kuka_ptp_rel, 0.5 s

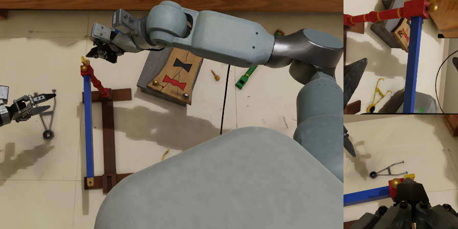R joints -15 56 -32 97 49 -41 -15, 519 91 379, 32 72 -62, 89 -45 -5, 0. L joints -40 -42 139 -73 -132 24 65, 450 242 335, 9 -87 -49, -9 -50 86, 101. Camera 93 13 1203, 20 -9 -98, -41 -91 0

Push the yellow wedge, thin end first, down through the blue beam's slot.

R: PTP_REL {A1 15.31, A2 0.96, A3 -17.25, A4 0.98, A5 20.63, A6 0.35, A7 17.92}
R: GRIP(0.0)
L: PTP_REL {A1 -9.13, A2 7.79, A3 7.36, A4 -7.26, A5 7.50, A6 -3.77, A7 -6.03}
L: GRIP(101.1)
